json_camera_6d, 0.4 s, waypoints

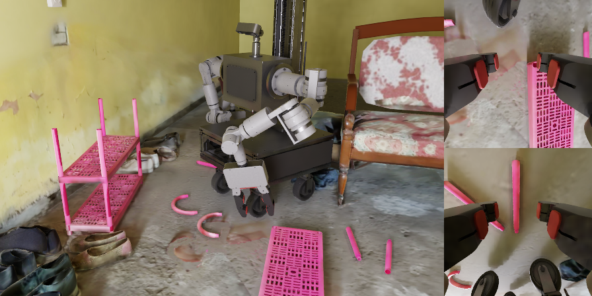R 71 22 2698, 2 94 34, 97 -10 22, 106. L 166 295 1815, 28 79 55, 93 -8 -35, 106. Camera 1042, 0 -94 -34
{"right": {"position": [0.071, 0.022, 2.698], "rotation": [-0.237, -0.329, 0.914, 0.971, -0.096, 0.218], "gripper": 0.106}, "left": {"position": [0.166, 0.295, 1.815], "rotation": [0.232, -0.610, 0.757, 0.933, -0.081, -0.351], "gripper": 0.106}}

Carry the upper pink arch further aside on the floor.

{"right": {"position": [0.068, 0.024, 2.696], "rotation": [-0.237, -0.326, 0.915, 0.971, -0.090, 0.220], "gripper": 0.106}, "left": {"position": [0.241, 0.310, 1.824], "rotation": [-0.106, -0.472, 0.875, 0.952, -0.303, -0.048], "gripper": 0.106}}
